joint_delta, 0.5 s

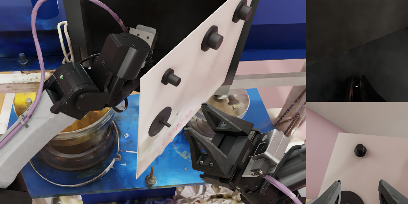R joints 99 44 55 39 21 -42, 28 -97 612, 26 64 72, 80 -56 22, 41. L joints -61 103 139 -63 -33 -16, 290 -28 492, 84 -39 -39, -42 -91 0, 8. Camera -248 2 970, 66 -6 -75, -5 -100 5

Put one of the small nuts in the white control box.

R500500500500498500501 L500501503499500500518
